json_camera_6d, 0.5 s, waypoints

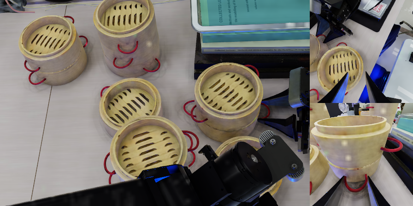R 227 18 782, -91 1 42, 22 -84 49, 41. L 169 141 632, 62 9 78, 49 72 -48, 36. Camera 725, -9 -50 -86
{"right": {"position": [0.227, 0.018, 0.782], "rotation": [-0.362, -0.539, -0.761, 0.221, -0.842, 0.492], "gripper": 0.041}, "left": {"position": [0.169, 0.141, 0.632], "rotation": [0.609, -0.683, -0.402, 0.494, 0.724, -0.481], "gripper": 0.036}}

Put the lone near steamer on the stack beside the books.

{"right": {"position": [0.227, 0.018, 0.782], "rotation": [-0.362, -0.539, -0.761, 0.221, -0.842, 0.492], "gripper": 0.033}, "left": {"position": [0.168, 0.155, 0.631], "rotation": [0.609, -0.684, -0.401, 0.496, 0.723, -0.480], "gripper": 0.037}}
